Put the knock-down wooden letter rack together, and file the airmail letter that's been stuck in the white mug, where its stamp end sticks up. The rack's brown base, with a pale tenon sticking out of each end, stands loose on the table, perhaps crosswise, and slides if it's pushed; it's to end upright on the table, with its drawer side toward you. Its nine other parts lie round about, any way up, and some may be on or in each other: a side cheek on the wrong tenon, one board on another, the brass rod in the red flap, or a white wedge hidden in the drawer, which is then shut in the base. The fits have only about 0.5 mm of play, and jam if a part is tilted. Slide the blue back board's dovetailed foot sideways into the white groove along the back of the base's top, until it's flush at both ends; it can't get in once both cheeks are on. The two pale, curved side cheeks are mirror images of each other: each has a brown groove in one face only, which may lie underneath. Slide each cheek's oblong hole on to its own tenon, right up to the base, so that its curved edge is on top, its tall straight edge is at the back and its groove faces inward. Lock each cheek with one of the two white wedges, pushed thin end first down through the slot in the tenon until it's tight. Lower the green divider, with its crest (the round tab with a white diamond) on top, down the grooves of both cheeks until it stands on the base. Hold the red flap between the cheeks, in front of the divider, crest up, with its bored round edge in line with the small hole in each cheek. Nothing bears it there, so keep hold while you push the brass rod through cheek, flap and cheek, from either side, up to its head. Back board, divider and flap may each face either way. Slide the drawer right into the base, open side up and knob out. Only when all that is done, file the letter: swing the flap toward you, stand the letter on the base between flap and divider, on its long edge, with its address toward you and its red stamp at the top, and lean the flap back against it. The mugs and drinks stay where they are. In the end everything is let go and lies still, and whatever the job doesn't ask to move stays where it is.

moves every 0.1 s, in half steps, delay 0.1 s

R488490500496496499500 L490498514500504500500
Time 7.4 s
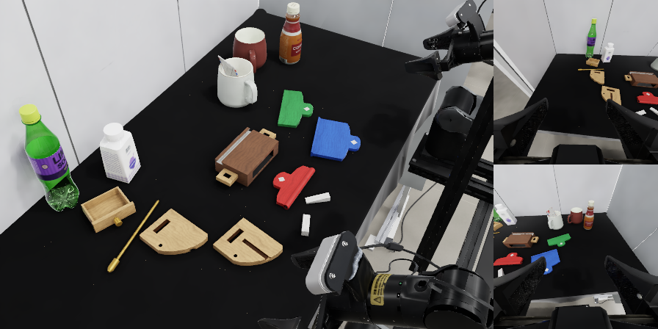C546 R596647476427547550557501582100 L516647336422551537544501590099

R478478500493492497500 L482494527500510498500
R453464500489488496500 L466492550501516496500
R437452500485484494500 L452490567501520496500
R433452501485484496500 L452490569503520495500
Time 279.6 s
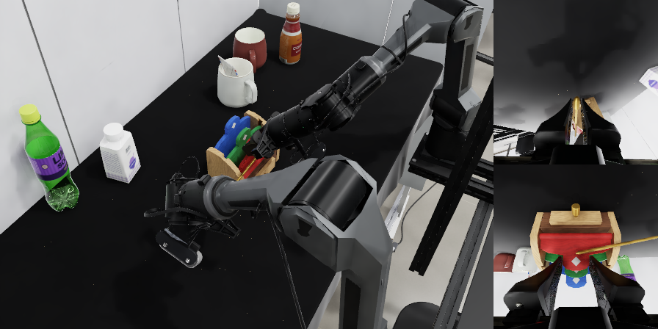C546 R509673435444574537444499417044 L490684399509583556418474551011

L528502544
L517502530
L513502528
L512504526
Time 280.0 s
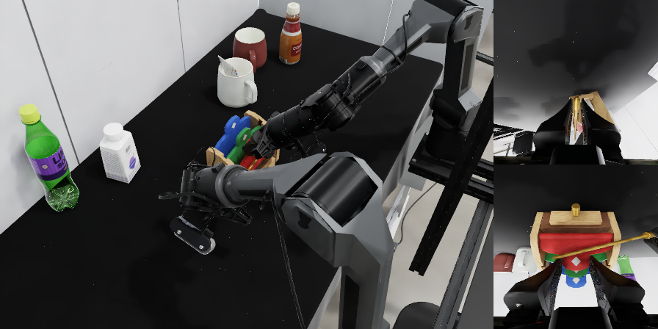C546 R509673435444574537444499417044 L494684404509583556418474551011

L508504525
L506502521
L503502520
L499502516
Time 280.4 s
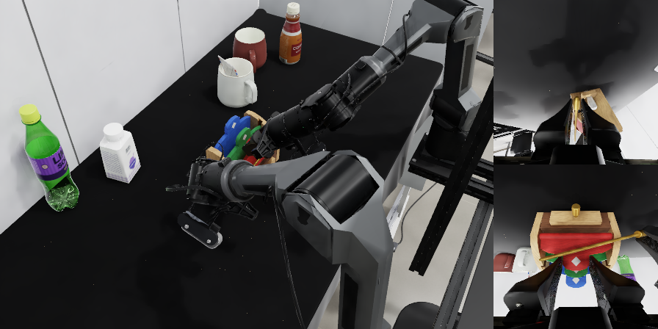C546 R509673435444574537444499417044 L497684408509582556417475551011

L499502516
L499502518
L496502515
L494502515
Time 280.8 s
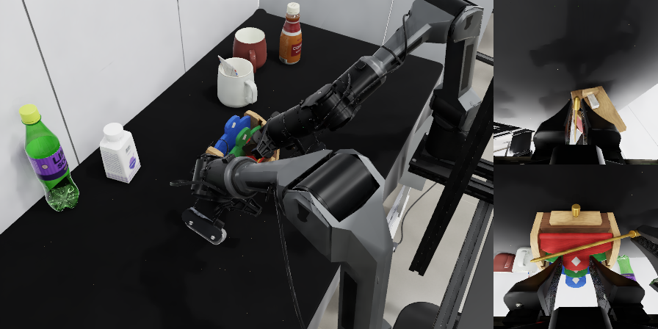C546 R509673435444574537444499417044 L499684409510583556417475551011

L496502515
L494500515
L494502515
L492502511
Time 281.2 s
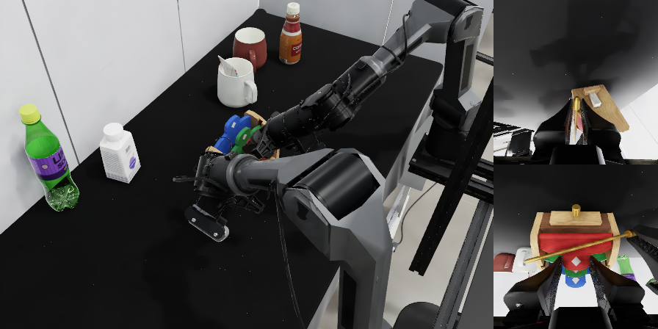C546 R509673435444574537444499417044 L500684411510583556417476551011

L489502510
L489502508
L489502506
L489502506
L489502506
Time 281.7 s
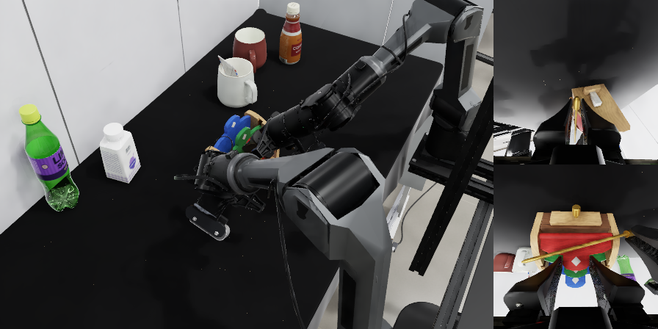C546 R509673435444574537444499417044 L500684411510583556417475551011

L491502506
L492502503
L496502501
hold
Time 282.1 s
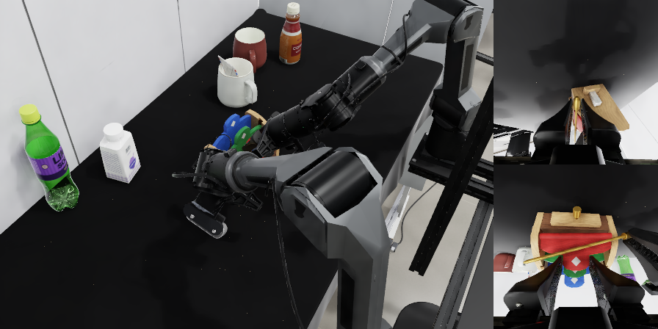C546 R509673435444574537444499417044 L499684412509583556418474551011

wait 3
L500500500500500500509
L502500502
L505498505
L508498509
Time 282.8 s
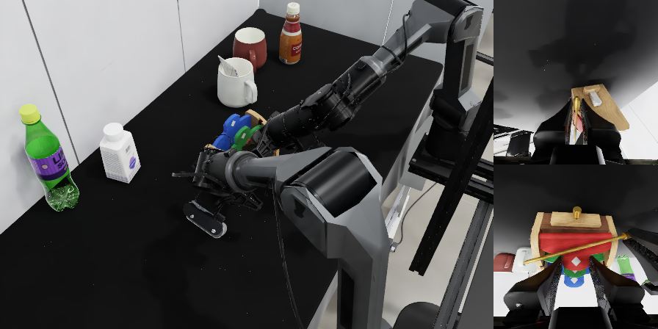C546 R509673435444574537444499417044 L499684412509583555418474551012

L510498511
L510496513
L510494513
L512492514
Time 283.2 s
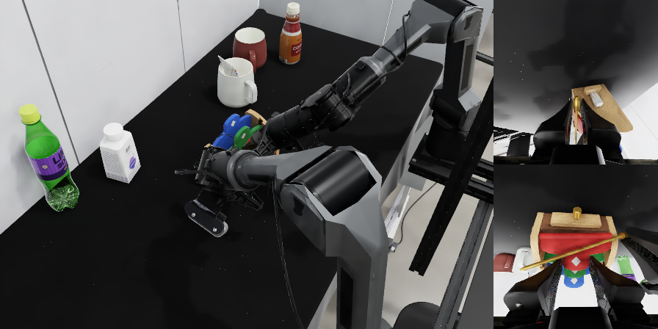C546 R509674435444574537444500417044 L499685413508583555419474552012

L510492511
L510492509
L507492507501498496514
L507492507501498496512
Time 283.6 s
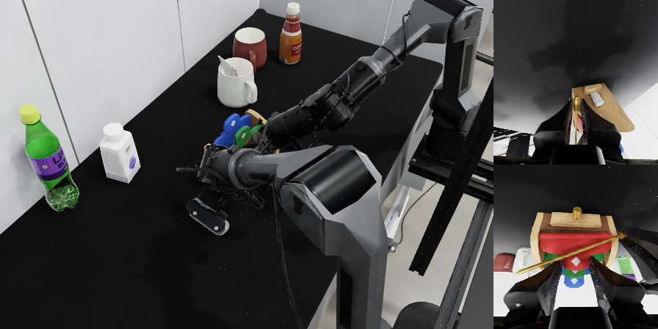C546 R509674435444574537444500417044 L499685414508583555419473552015

L509492505501500496506
L512494500
L512496498
L510496498
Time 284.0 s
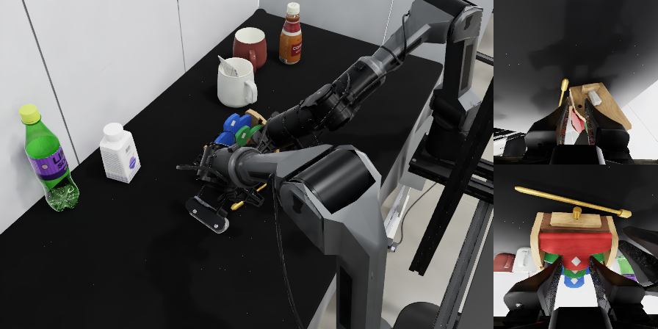C546 R509674435444574537444500417044 L499684415507583555418473551024

L508496499
L506496499
L504496499
L502496500
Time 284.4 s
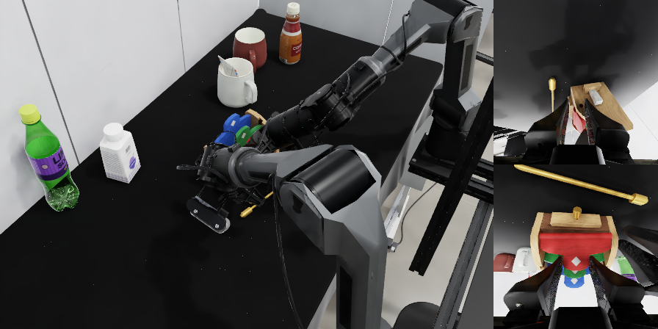C546 R509674435444574537444500417044 L500684415508583555418474551024

hold
hold
hold
hold
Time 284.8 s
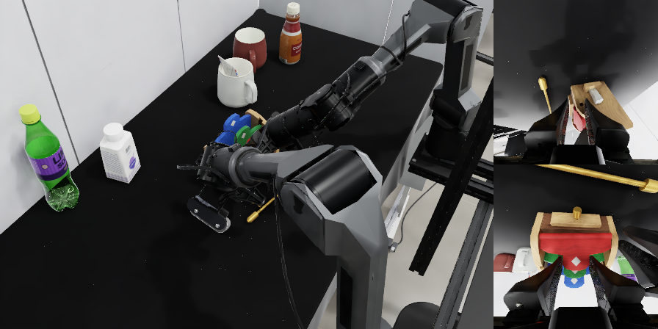C546 R509674435444574537444500417044 L500684415508583555418474551024

hold
hold
hold
hold
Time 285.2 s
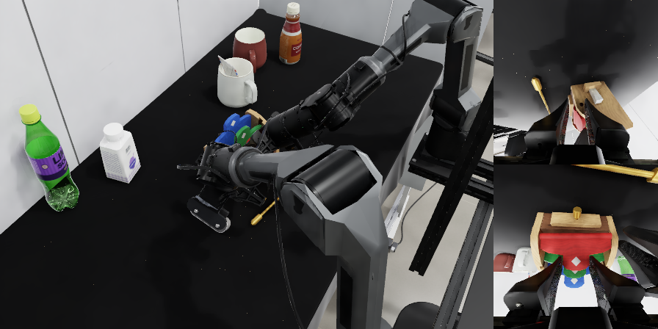C546 R509674435444574537444500417044 L500684415508583555418474551024

hold
hold
hold
hold
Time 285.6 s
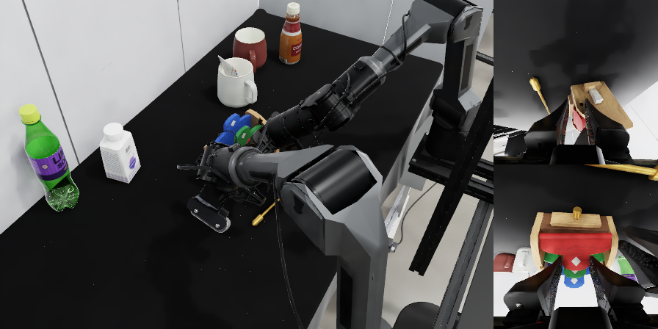C546 R509674435444574537444500417044 L500684415508583555418474551024

hold
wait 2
R500498500500500500490 L497500496
R500500500 L494502491
L490502486
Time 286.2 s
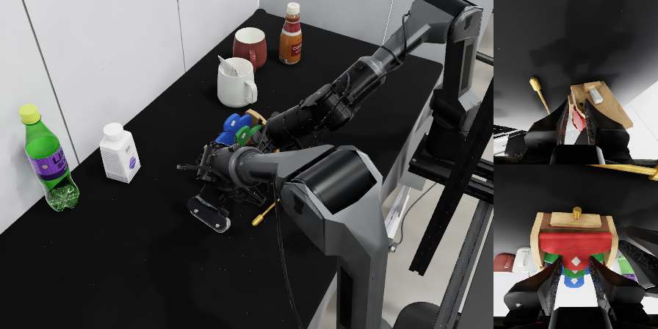C546 R509674435444574537444500417044 L500684415508583556418474551024

L487502482
L489504482
L493504481
L496506487
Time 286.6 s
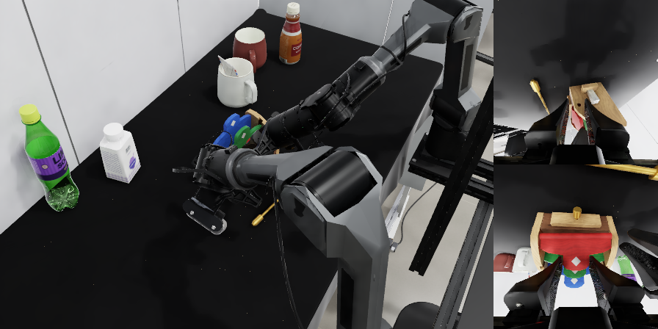C546 R509674435444574537444500417044 L498683413508582556418473550024

L500508490
L501508492
L501508492
L501508492
L501508492498500498476
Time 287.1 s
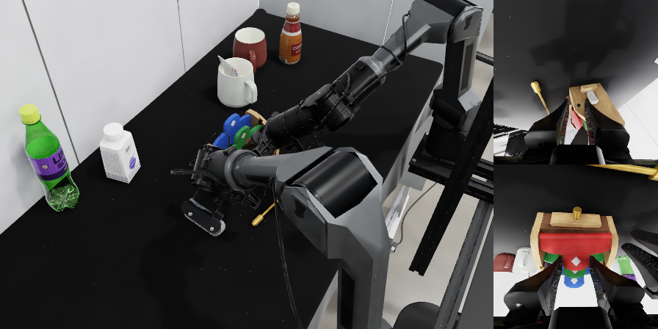C546 R509674435444574537444500417044 L498683413508582556418473551024

L501506494498500498476
L501506496500500500490
L502504498
hold
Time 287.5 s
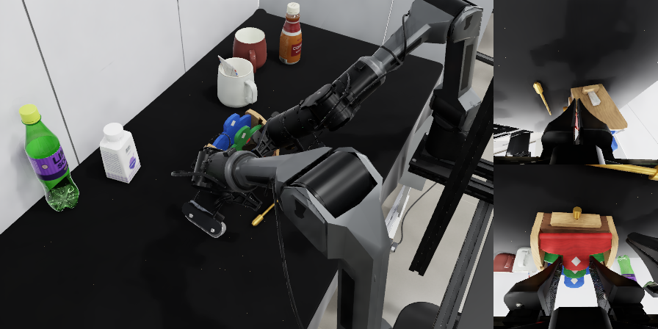C546 R509674435444574537444500417044 L498683412509583556418474551000

hold
L499498504
L501498506
L502498510
L502498512
L505498515
L505498517
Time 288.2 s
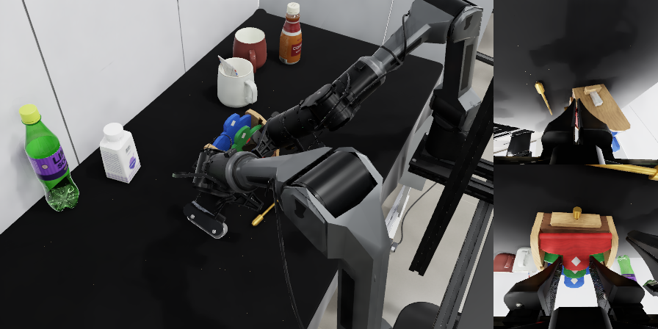C546 R509674435444574537444500417044 L499684412509583555418475551000

L503498518
L501498516
L498498514
L498500511
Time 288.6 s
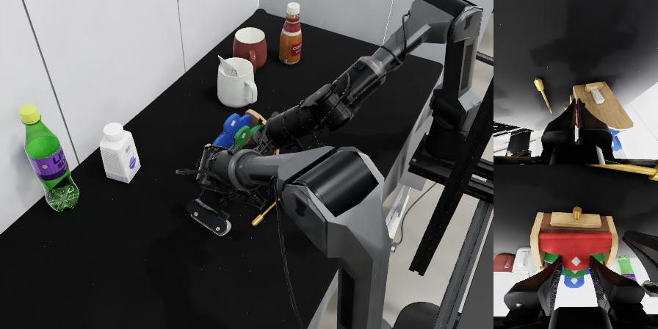C546 R509674435444574537444500417044 L501683413510582556418475551000

L497500509498500502524
L495500509498500502524
L495500509498500502516
L497502509
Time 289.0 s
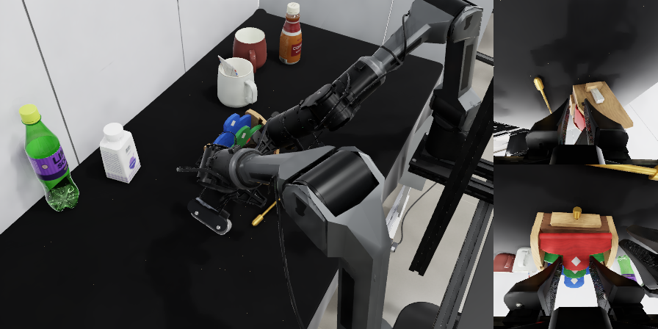C546 R509674435444574537444500417044 L500683414509583555418475551023

L497502507
L497502505
hold
hold
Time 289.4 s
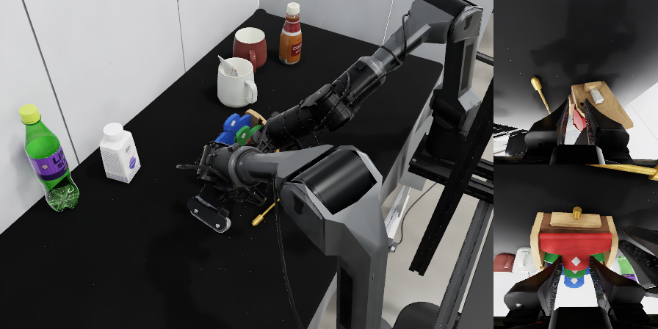C546 R509674435444574537444500417044 L500684415509583555418475551023

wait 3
L497500496
L494500491
L491500485
L489500482
L491498479
L495498481
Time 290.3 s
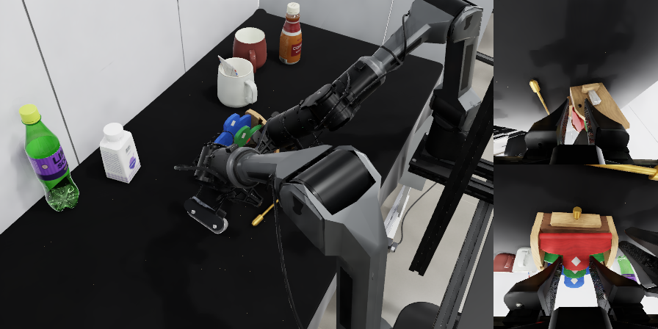C546 R509674435444574537444500417044 L498684414508583555418474551023

L500498486
L506498489
L509498490
L509498490
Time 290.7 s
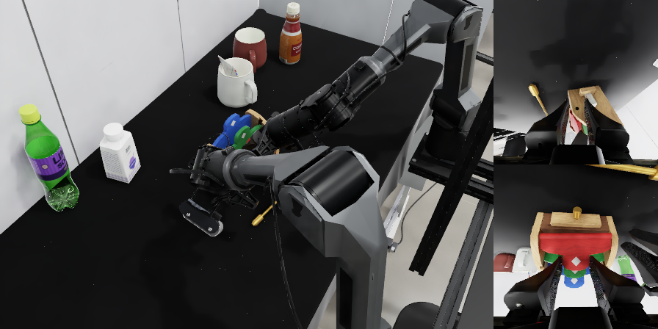C546 R509674435444574537444500417044 L496684413506583555418473550023

L509498492
L507500493499500496476
L505500495500500498476
L504500497500500498490
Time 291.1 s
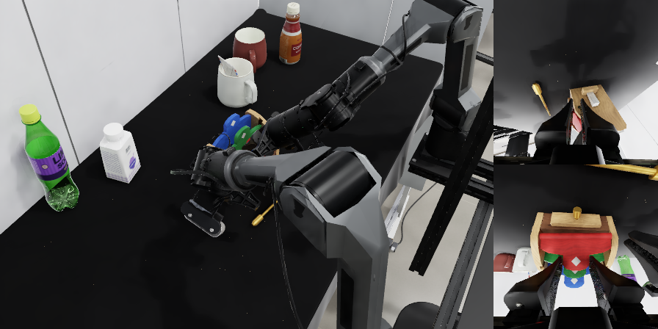C546 R509674435444574537444500417044 L498684412508583555418474551000

hold
hold
hold
L501500504
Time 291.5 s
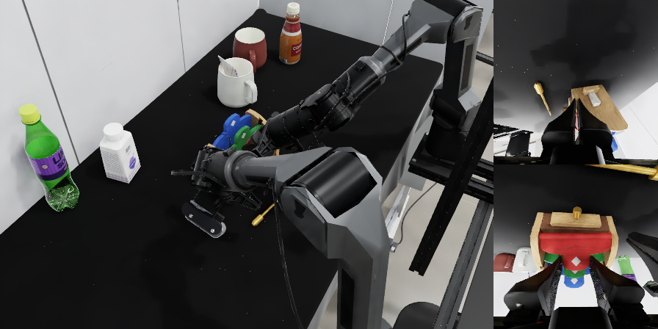C546 R509674435444574537444500417044 L498683412509583555418475551000

L503500506
L504498510
L502498512
L505500515
L505500517
L503500518
L501500516
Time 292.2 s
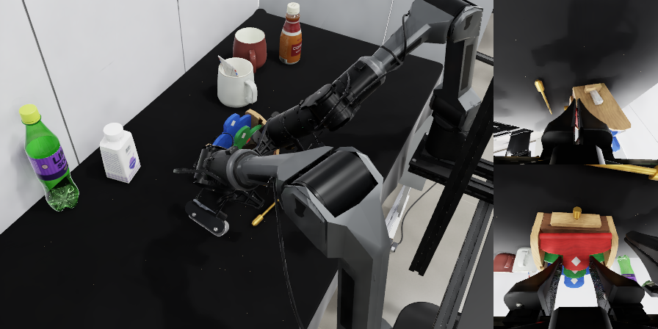C546 R509674435444574537444500417044 L500683413510583555418476551000

L498500514
L496502513
L495502509501500504524
L493502509501500504524
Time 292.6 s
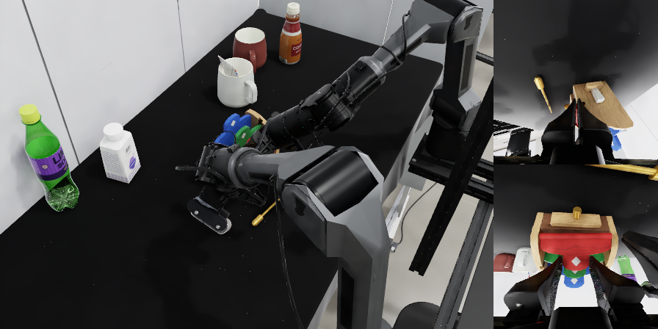C546 R509674435444574537444500417044 L501683414510583555418476551003

L493502509501500504516
L495502507
L495500507
L495500505
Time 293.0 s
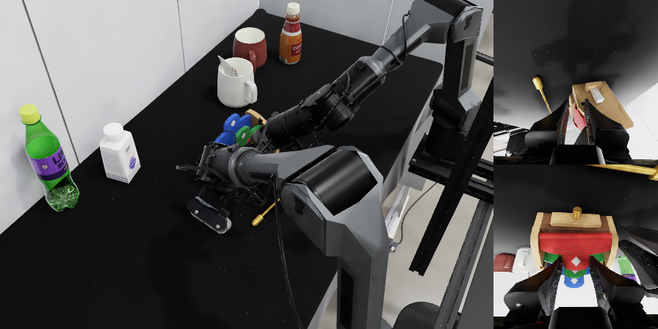C546 R509674435444574537444500417044 L500683414509583555418475551023

L496500503
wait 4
L497500496
L494500491
L491500485
L489500482
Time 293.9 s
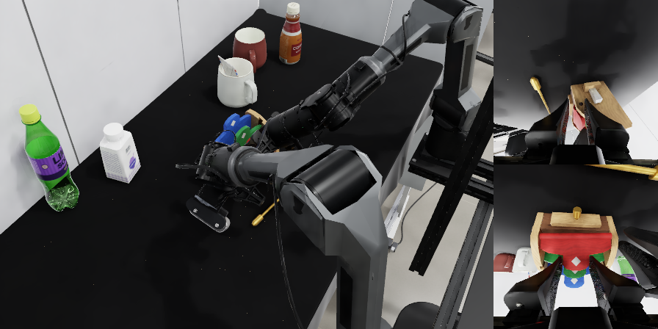C546 R509674435444574537444500417044 L500683414509583555418474551023

L491500479
L495500483
L500498486
L506498489
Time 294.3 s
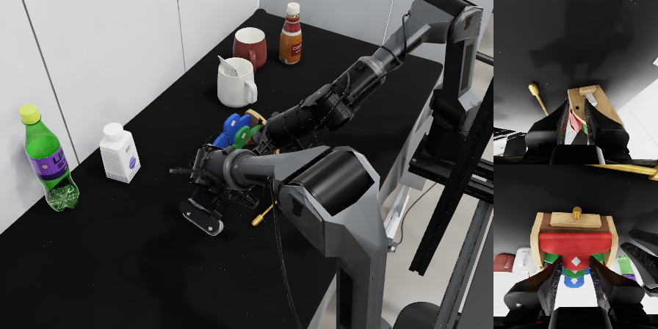C546 R509674435444574537444500417044 L496683413507583555418473550023

L509498490
L509498490
L509498490
L507500493501500496476
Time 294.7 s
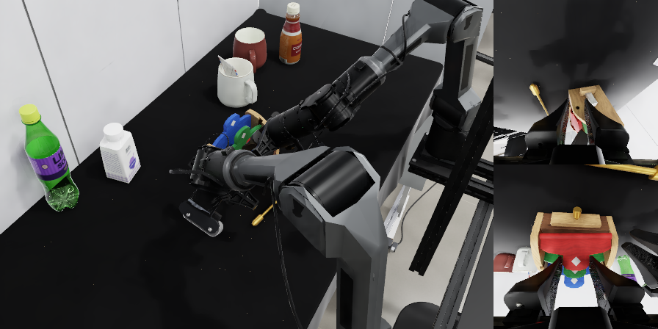C546 R509674435444574537444500417044 L497683412508583555418473551023

L503500495500500498476
L502500498500500498490
hold
hold
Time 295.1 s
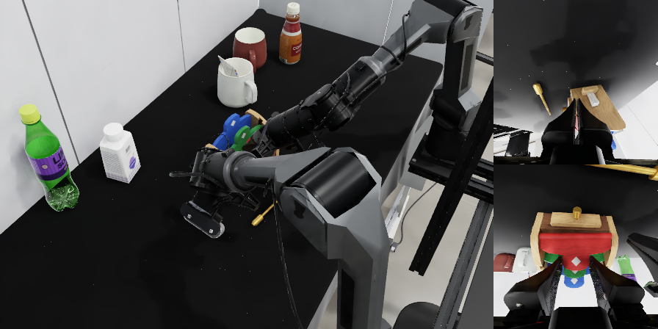C546 R509674435444574537444500417044 L497683411509583556418474551000

hold
L501500504
L503500506
L504498510
L504498513
L507498515
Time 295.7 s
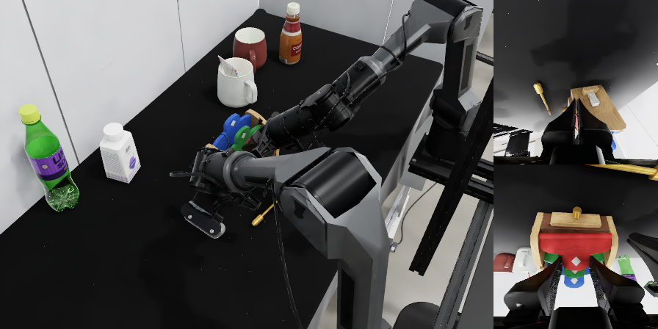C546 R509674435444574537444500417044 L498683412509583555417475551000

L505500517
L503500518
L503500518
L500500514
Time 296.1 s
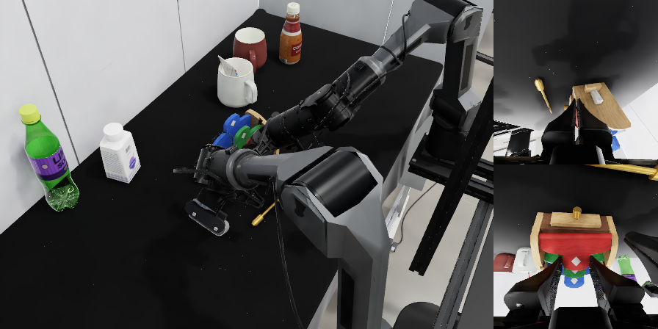C546 R509674435444574537444500417044 L500683413510583555418476551000

L496500513
L494500511501500504524
L493500509501500504524
L493502509501500504516
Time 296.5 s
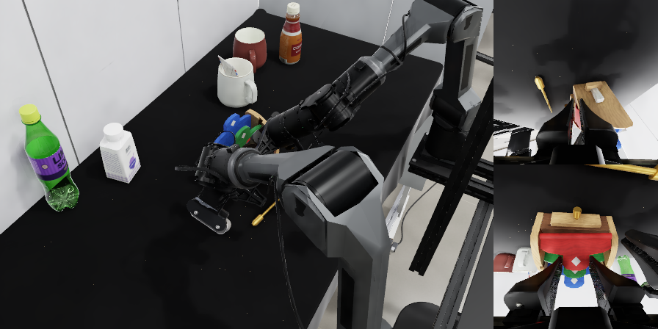C546 R509674435444574537444500417044 L501683413510583555418476551015

L493502509
L493502507
L497502505
hold
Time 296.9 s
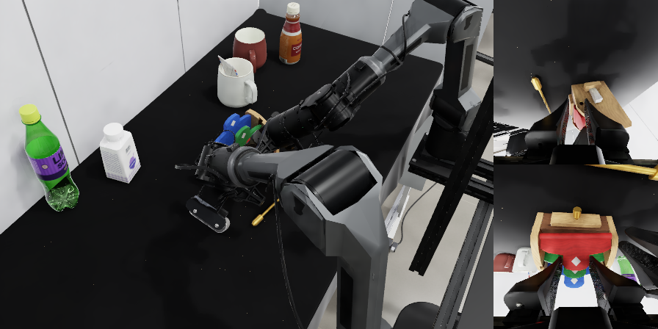C546 R509674435444574537444500417044 L500683414509583555418475551023

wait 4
R500500502 L497494494
R498502502500502498490 L494490491
L491480481
R498500502500504498490 L490468473
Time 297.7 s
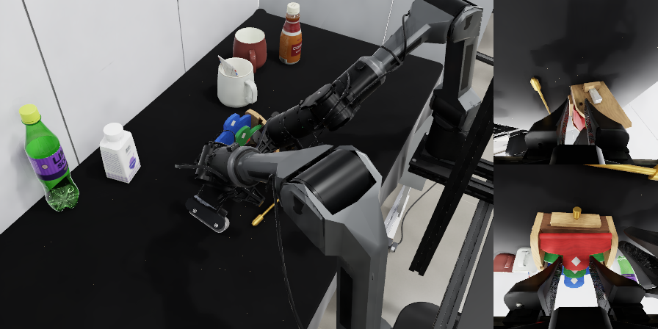C546 R509674435444574537444499417044 L499683414509583555418474552023

R498502502500506498490 L492452463500500500506
R498502502500506498490 L495444456500500500506
R498504502502506498490 L505444446496502501500
R497506505502506498490 L514450439494502501500
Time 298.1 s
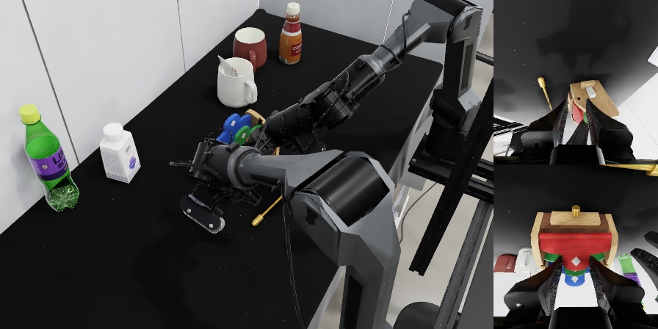C546 R508673435445574538442499418044 L498677409508583555418474551029

R497508505502506498490 L532472436489504506500
R498508502502506498490 L548496433485506507500
R498508502 L557526442483510507500
R498508502 L555542454483510507500
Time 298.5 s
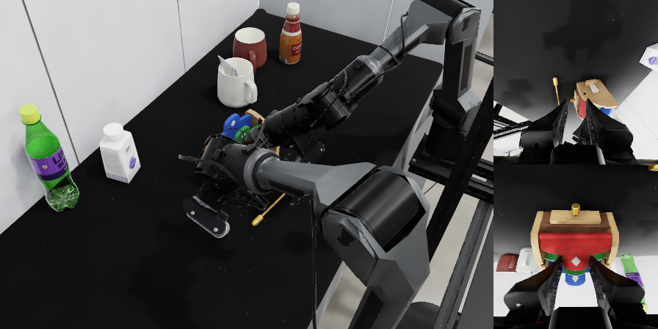C546 R508673435446574539440499420044 L502672399505587550421473555029

R500508502 L542536469489508506500
R500508502 L526534484493506505500
R500506502 L519532491497504505500
L517532495497504505500
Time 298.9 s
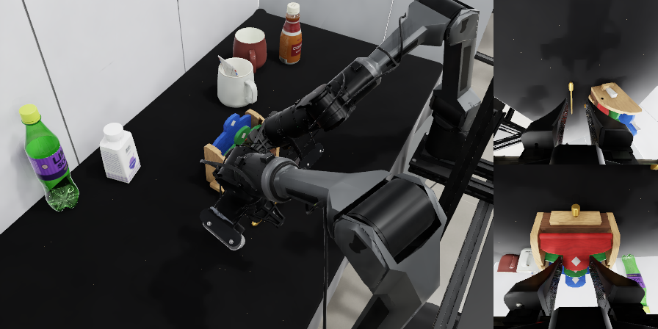C546 R508674435447575540440500420044 L508678396505589545424474560029

L515528493
L512526496
L512526496
L512526498498502498500
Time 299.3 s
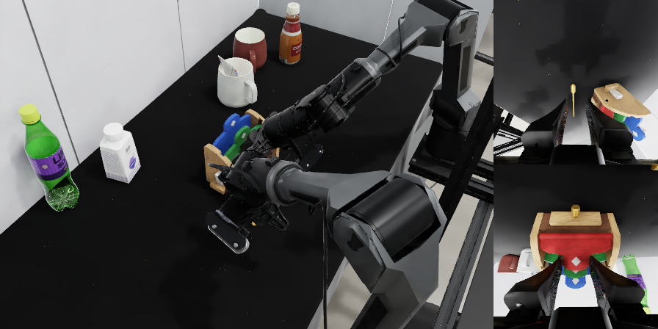C546 R508674435447575540440500420044 L509681396503589545425472560029

L512524498
L510522500
L510522500
L510520498
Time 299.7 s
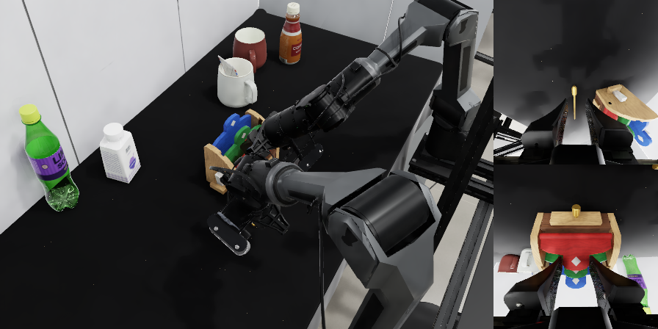C546 R508674436447575540439500420044 L510683397503589545426472561029

L510516496
L507512495
L507510495
L507510493
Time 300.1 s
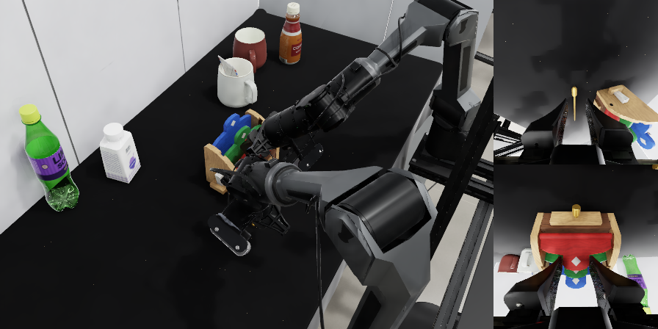C546 R508674436447575540439500420044 L510684398503589545426472561029

L507508493
L507508495
L504504497
hold
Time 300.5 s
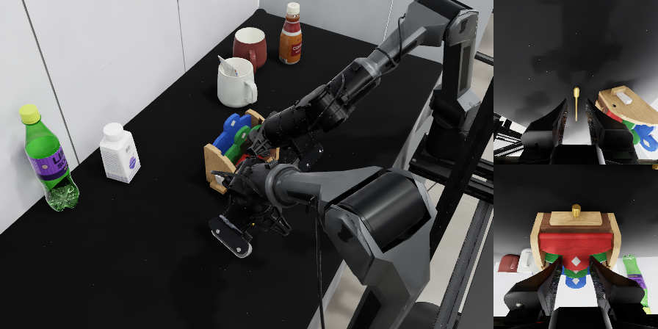C546 R508674436447575540439500420044 L511685397504590544426473561029

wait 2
L501510504
L501518508
L502528512
L503530516
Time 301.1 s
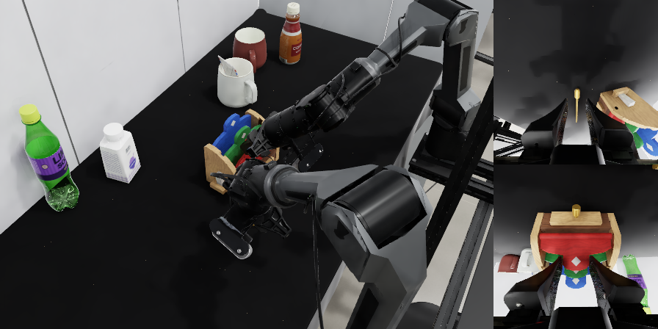C546 R508674436447575540439500420044 L511688398504590544425474561029

L501528516
L500520512
L500516510
L501516508
